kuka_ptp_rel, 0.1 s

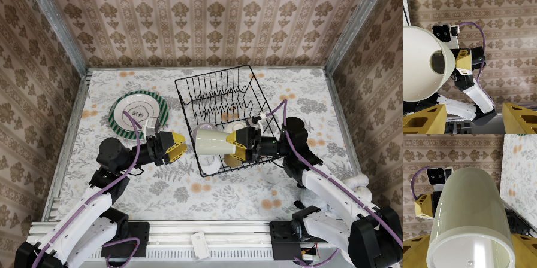R joints 22 60 31 17 -61 78, 210 -61 260, 11 99 -11, -1 -11 -99, 65. L joints -24 44 25 27 50 -94, 188 81 313, 26 -96 8, -4 7 100, 43. Camera -164 24 992, 49 0 -87, 0 -100 0

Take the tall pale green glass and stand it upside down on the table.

R: PTP_REL {A1 0.06, A2 -0.05, A3 -0.12, A4 0.23, A5 0.05, A6 0.15}
R: GRIP(23.9)
L: PTP_REL {A1 0.08, A2 -0.01, A3 0.06, A4 -0.35, A5 0.08, A6 0.11}
L: GRIP(44.5)
